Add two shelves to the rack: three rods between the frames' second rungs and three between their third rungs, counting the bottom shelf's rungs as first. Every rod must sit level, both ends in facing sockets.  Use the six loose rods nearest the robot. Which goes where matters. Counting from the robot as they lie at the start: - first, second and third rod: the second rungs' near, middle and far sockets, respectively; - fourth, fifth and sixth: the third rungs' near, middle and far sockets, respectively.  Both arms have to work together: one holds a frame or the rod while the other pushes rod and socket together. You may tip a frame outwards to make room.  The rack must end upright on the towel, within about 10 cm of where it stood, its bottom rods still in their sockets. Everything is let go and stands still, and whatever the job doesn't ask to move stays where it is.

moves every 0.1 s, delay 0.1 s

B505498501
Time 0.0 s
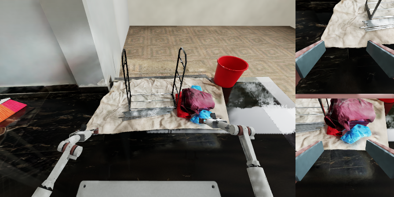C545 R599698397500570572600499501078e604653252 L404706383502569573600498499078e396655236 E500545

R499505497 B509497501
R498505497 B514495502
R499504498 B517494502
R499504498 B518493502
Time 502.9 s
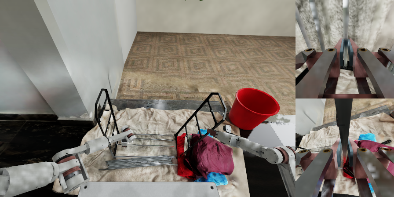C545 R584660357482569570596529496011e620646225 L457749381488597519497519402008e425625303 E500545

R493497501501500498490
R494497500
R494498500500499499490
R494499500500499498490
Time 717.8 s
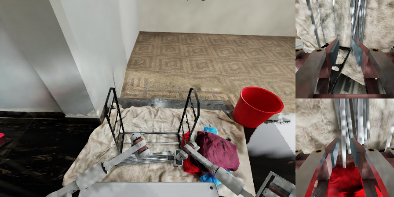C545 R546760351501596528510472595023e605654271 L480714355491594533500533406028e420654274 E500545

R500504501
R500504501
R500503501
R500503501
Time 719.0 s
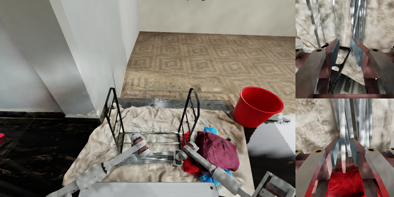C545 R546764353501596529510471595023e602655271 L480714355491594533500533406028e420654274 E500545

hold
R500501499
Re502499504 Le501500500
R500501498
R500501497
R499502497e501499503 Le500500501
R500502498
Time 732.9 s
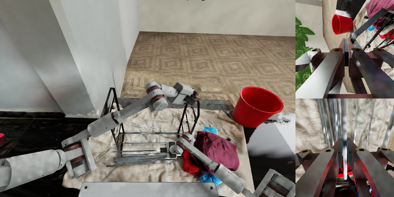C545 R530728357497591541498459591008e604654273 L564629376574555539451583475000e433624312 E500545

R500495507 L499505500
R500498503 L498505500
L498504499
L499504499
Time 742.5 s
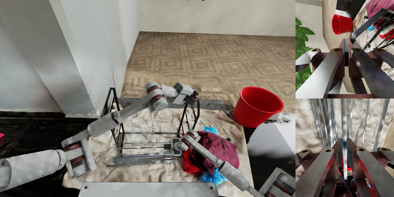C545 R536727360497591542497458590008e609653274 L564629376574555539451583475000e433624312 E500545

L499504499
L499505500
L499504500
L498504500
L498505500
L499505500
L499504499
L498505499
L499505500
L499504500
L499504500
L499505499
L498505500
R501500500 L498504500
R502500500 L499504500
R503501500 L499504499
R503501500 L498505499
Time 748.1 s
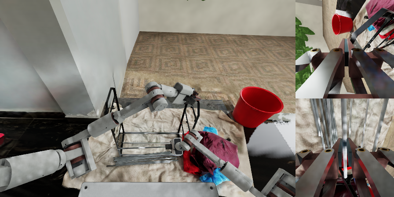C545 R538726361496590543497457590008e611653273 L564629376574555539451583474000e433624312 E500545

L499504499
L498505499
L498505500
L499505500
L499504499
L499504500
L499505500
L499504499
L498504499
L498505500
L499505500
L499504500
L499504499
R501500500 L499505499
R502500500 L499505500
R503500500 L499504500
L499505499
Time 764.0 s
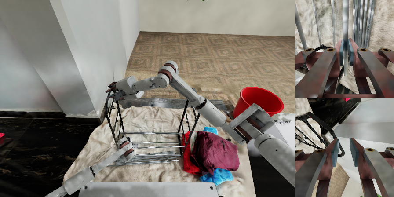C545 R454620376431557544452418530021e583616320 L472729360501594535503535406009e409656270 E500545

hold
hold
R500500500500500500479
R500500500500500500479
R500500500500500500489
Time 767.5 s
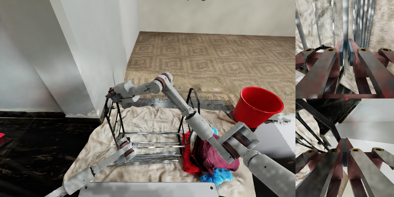C545 R449629381430556544453417530000e572628308 L472729360501594535503535406009e409656270 E500545

R502507499
R502506499
R501504499
R501504499
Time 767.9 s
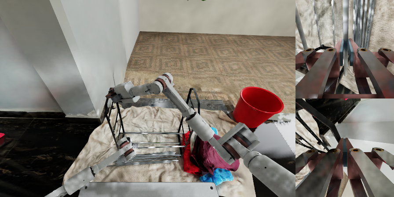C545 R449629381429555545454416529000e572628308 L472729360501594535503535406009e409656270 E500545

R501504499
R501504499
R501504500
R501504500
R501504499
R501504499
R501504499
R501504499
R501504499
R501504500
R501504500 L500499501
R501504499 L499498503500501501500
R501504499 L500498504
R501504499 L500497504
R501504499 L500497503500501501500
R501504500 L500498503
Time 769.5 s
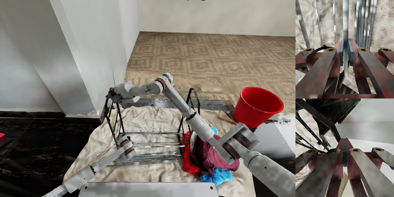C545 R449629381429555545454416529000e572628308 L472728361501594535501535406009e409656271 E500545

R501504500 L500498502
R501504499
R501504499
R501504499
R501504499
R501504500
R501504500
R501504499
R501504499
R501504499
R501504500
R501504500
R501504499
R501504499 L500500501
R501504499 L500500502500501501500
R501504499 L500499503
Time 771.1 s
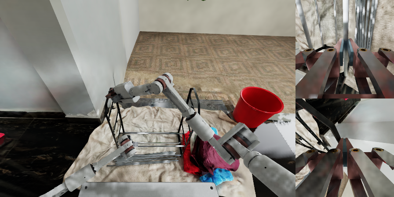C545 R449629381429555545454416529000e572628308 L471727362500594535500535406009e409655272 E500545

R501504499 L500499503
R501504500
R501504500
R501504499
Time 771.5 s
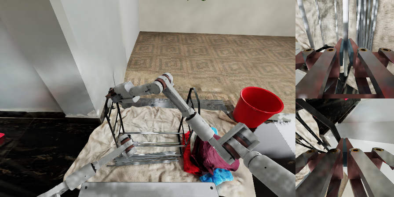C545 R449629381429555545454416529000e572628308 L471727363500594535499535406009e409655273 E500545

R501504499
R501504499
R501504499
R501504500
R501504500
R501504499
R501504499
R501504499
R501504499
R501504500
R501504500 L499500500
R501504499 L498500500
R501504499 L498500500
R501504499 L498500500
R501504500
R501504500
R501504499
R501504499
R501504499
R501504499
R501504499
R501504500
R501504500
R501504499
R501504499
R501504499
R501504499
R501504500 L499500500
R501504500 L498500500
R501504499 L498500500
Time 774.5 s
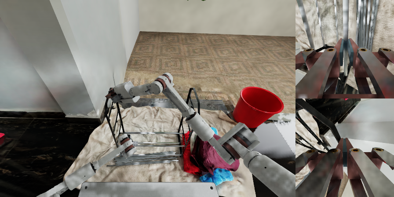C545 R449629381429555545454416529000e572628308 L471727363500594535499535406009e409655273 E500545

R501504499 L498500499
R501504499
R501504499
R501504500
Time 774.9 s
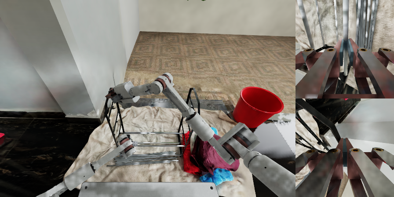C545 R449629381429555545454416529000e572628308 L471727363500594535499535406009e408655273 E500545

R501504500
R501504499
R501504499
R501504499
R501504500
R501504500
R501504499
R501504499
R501504500
R501504500
R501504499 L500501501
R501504499
R501504499
R501504499
R501504500
R501504500
R502505499
R501504499
R501504500
R501504499
R501504499
R501504500
R501504500
R501504499
R501504499
R501504500
R501504500
R501504499 L500500501
R501504499 L499501501
R501504499
R501504499 L500500500500501499500
R501504499
R501504500
R501504500
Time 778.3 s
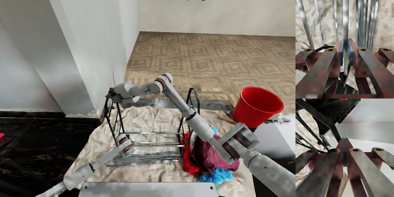C545 R449629381429555545454416529000e572628308 L470727363501594534499534406009e408655273 E500545

R501504499
R502504499
R501504500
R501504500
R501504499
R501504499
R501504499
R501504499
R501504499
R501504500
R501504500 L499500500
R501504499
R501504499
R501504499
R501504499
R501504500
R501504500
R501504499
R501504499
R501504499
R501504499
R501504500
R501504500
R501504499
R501504499
R501504499
R501504499
R501504500 L499501500500500500514
R501504500 L500500500500500500512
R501504499 L500500500500500500508
R501504499
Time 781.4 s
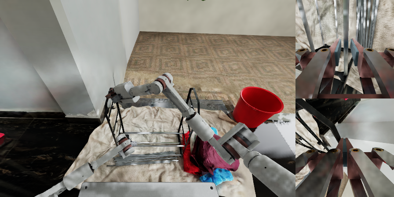C545 R449629381429555545454416529000e572628308 L470727363501594535499535406020e407655273 E500545

R501504500
R501504500
R501504499
R501504499
R501504499 L500499500
R501504499 L500498499
R501504499 L500493498
R501504500 L500489496
R501504500 L500487495500500500509
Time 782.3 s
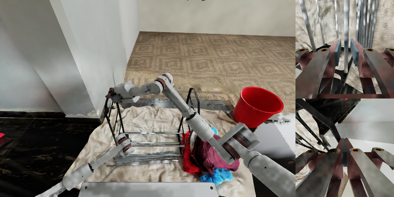C545 R449629381429555545454416529000e572628308 L469725362501594535500535406020e407655272 E500545

R501504499 L500487495500500500509
R501504499 L501488496500500500506
R501504499 L500488496
R501504499 L500487496
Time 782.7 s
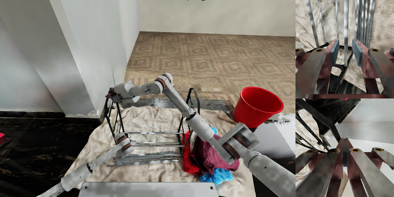C545 R449629381429555545454416529000e572628308 L469720360501594534500534406027e407655272 E500545

R501504500 L500487495
R501504500 L501487495
R501504499 L501492497
R501504499 L500497499
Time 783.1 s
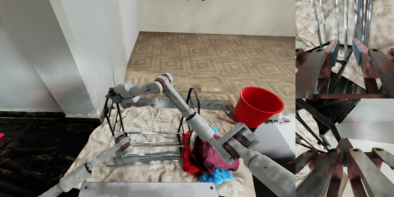C545 R449629381429555545454416529000e572628308 L469715359501594534500534406027e407656271 E500545

R501504499 Le504501496
R501504499 Le504501496
R501504500
R501504500
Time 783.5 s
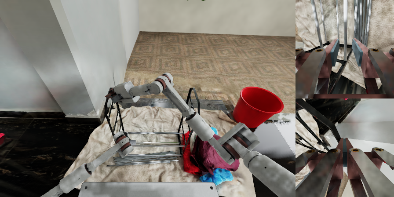C545 R449629381429555545454416529000e572628308 L469715358501594534499534406027e407656270 E500545

R501504499
R501504499
R501504499
R501504499
R501504500
R501504500
R501504499
R501504499
R500501500
R499498501
R498495502
R497493502
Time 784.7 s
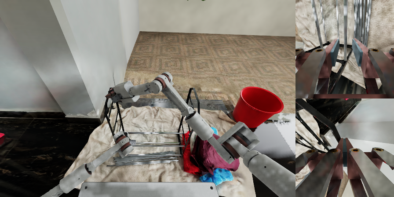C545 R449629381430556544452417530000e571627309 L469715358501594534499534406027e407656270 E500545

R499490501
R501487500
R501485499
R500489499
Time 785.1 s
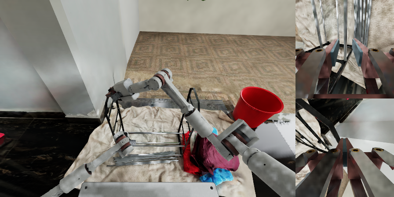C545 R449626381431558544451418531000e571626310 L469715358501594534499534406027e407656270 E500545

R505492498e499502498
R510492497e501505496
R511492496
R511493496
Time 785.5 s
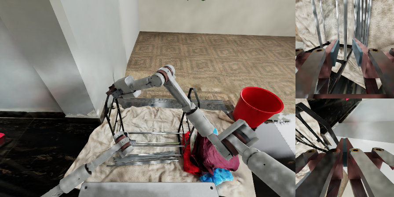C545 R452621380431557544451418530000e571625310 L469715358501594534499534406027e407656270 E500545

R510494497
R505497499
hold
hold
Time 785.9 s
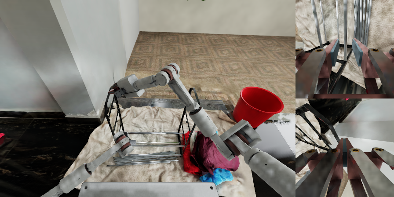C545 R454620379431557544451418530000e572626310 L469715358501594534499534406027e407656270 E500545

hold
L498501495499499500500
L495503489
L494503487498499500500
L493503486497499500500
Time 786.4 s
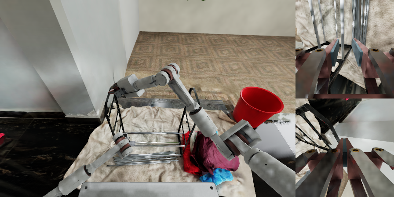C545 R454620379431557544451418530000e572626310 L468715355500594533500533406027e407657268 E500545

L495502488498498500500
L495503489498498500500
L494504489
L492505489498499500500
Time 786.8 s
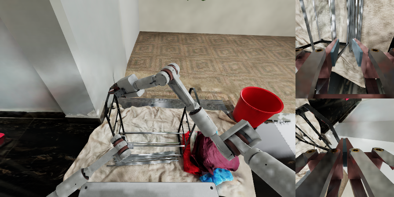C545 R454620379431557544451418530000e572626310 L465716350500595530502530405027e406657265 E500545

L492505488497498500500
L493505488497498500500
L493505488
L495504492498499500500
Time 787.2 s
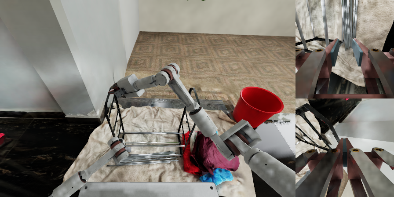C545 R454620379431557544451418530000e572626310 L462718345499596527504527404027e404658263 E500545

L494506495
L493509496498499500500
L491510495
L491510495498499500500
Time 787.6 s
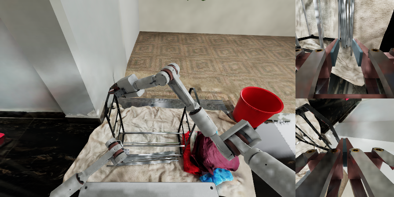C545 R454620379431557544451418530000e572626310 L459721343499597524505524403027e402658261 E500545

L490511494497499500500
L493507496
L494508498
L493511500498500500500
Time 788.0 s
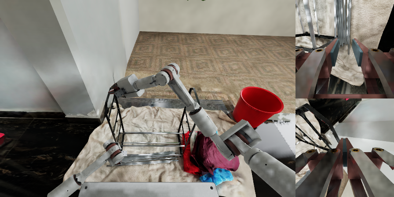C545 R454620379431557544451418530000e572626310 L457725342499598522506522403027e400659260 E500545

L491512500
L491511501498500500500
L491512500
L491511501499500499500
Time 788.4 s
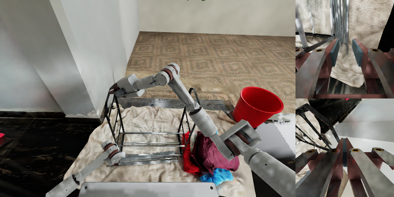C545 R454620379431557544451418530000e572626310 L453730342499598519506519402027e398658260 E500545

L493509500
L493510500498499500500
L493512500
L492512501498500500500
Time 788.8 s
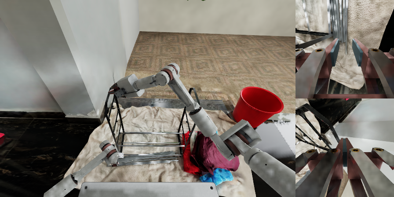C545 R454620379431557544451418530000e572626310 L450735342500599517507517402027e396658260 E500545

L492512500
L492511501
L492512500498500500500
L494508500
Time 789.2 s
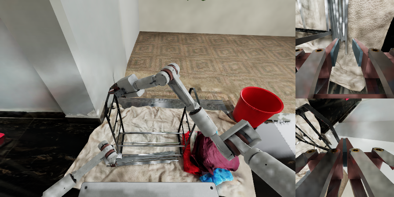C545 R454620379431557544451418530000e572626310 L447740341500599514506514401027e395658260 E500545

L495507502
L495510502
L495511501
L495510501
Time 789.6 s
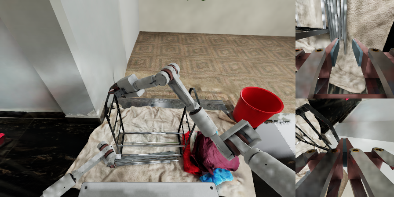C545 R454620379431557544451418530000e572626310 L445743342500599514506514401027e394658260 E500545

L496508501
L496507501499500500500
L497507501
L498505501
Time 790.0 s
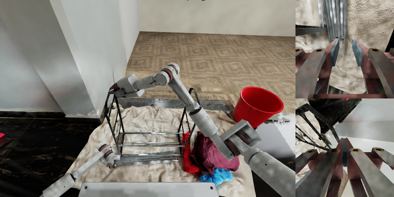C545 R454620379431557544451418530000e572626310 L444747343500599513506513401027e394658261 E500545

L498504501
L498505501
L498505501
L499505501
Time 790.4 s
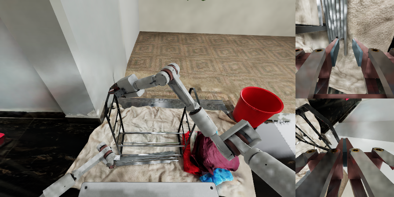C545 R454620379431557544451418530000e572626310 L443749343500599513506513401027e394657261 E500545

L499504501
L499504500
L499504501
L498503501
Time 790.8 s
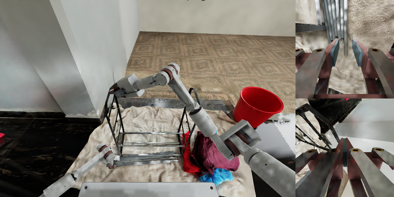C545 R454620379431557544451418530000e572626310 L442750343500599513506513401027e394657261 E500545

L499503501
L499504501
L499504501
L499503500
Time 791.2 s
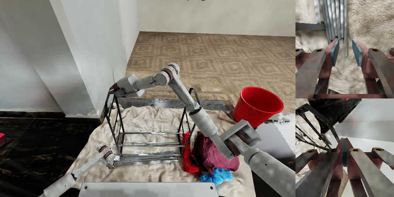C545 R454620379431557544451418530000e572626310 L442752343500599513506513401027e394657262 E500545

L499503500
L499504501
L499503501
hold
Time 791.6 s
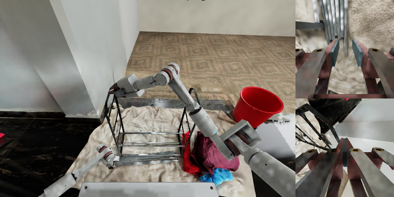C545 R454620379431557544451418530000e572626310 L441753344500599513506513401027e394657262 E500545

hold
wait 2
L496505500499500500495
L492510500499500500495
L491511501
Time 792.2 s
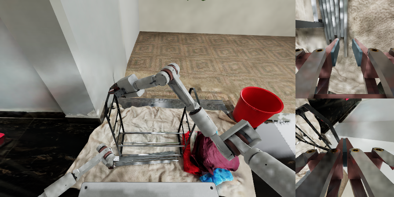C545 R454620379431557544451418530000e572626310 L440755344500599512506512401024e393657263 E500545

L491511501499500500500
L492511501498500500500
L492511501
L492512501
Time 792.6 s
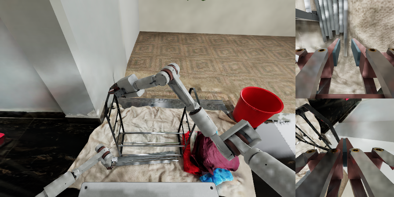C545 R454620379431557544451418530000e572626310 L437760344500599510506510401023e393657264 E500545

L493509501499500500500
L496508501
L499510502
L499509497499499500494
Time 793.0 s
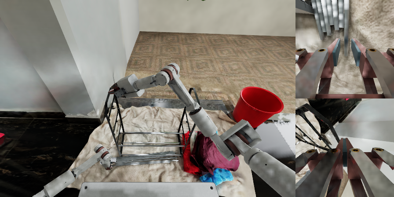C545 R454620379431557544451418530000e572626310 L434764345500600509506509401023e392656265 E500545

L500506495500499500494
L500503492500498500500
L501501488500497500500
L501501486500496500500
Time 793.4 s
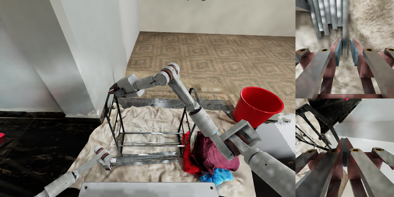C545 R455620379431557544451418530000e572626310 L435765344500599511508511401017e393657263 E500545

L501501486500496499500
L506502491
L511502496
L512501498
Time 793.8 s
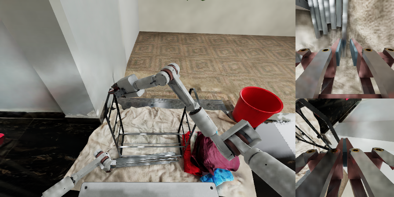C545 R454620379431557544451418530000e572626310 L436765340499599511512511401017e393658260 E500545

Re500501499 L508501498e500499507
L506501498
Re500501499 L502501499e495498507
L505501499
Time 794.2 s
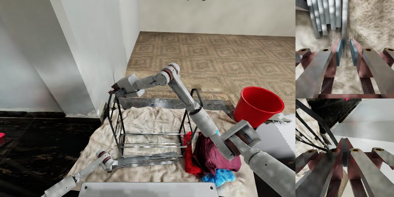C545 R455620379431557544452418531000e572626310 L438765340499599510512510401017e393657262 E500545

L508501500
Re501500500 L507501499e500498507
L507501499
L507501499
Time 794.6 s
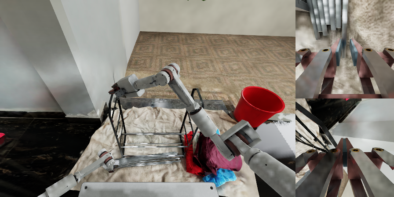C545 R455620379431557544452418531000e572626310 L440765340499599510512510401017e393657264 E500545

Re500501500 L505501499e500498506
L506501499
L506501500
Re501501500 L505501499e499498507
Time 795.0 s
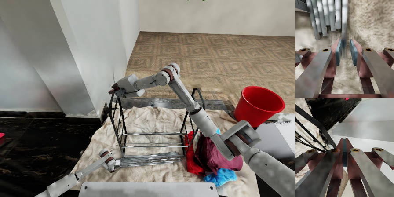C545 R455620379431557544451418531000e572626310 L442765341499599510512510401017e392656266 E500545

L504501499
L503501499
L505501499
Re501501500 L503501499e499498506 B500500495
